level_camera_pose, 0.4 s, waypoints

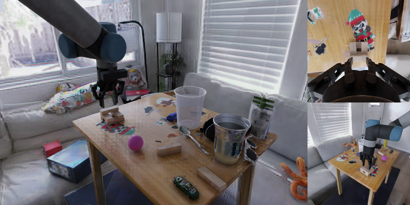R -189 313 751, -9 99 11, -83 -1 -56, 45. Camera 388, -1 39 92, 100 2 0
R453578438491599511417499444045

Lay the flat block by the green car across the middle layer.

R453577438491599512417499444045
